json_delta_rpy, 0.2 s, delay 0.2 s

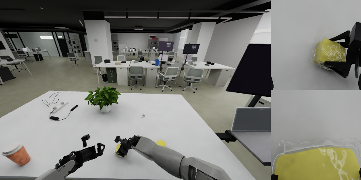R 626 184 27, 20 66 -73, 96 -29 -1, 67. L 530 298 188, 72 -29 -63, 2 -90 44, 90. Base. Camera 147 59 821, 89 0 -45, 0 -100 1

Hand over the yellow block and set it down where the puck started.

{"right": {"position": {"x": -5.2, "y": -0.6, "z": 5.2}, "rotation": {"roll": -0.6, "pitch": 0.2, "yaw": 0.4}, "grip": 0.29}, "left": {"position": {"x": -0.4, "y": -2.7, "z": -0.2}, "rotation": {"roll": -0.8, "pitch": 0.1, "yaw": -0.1}}}
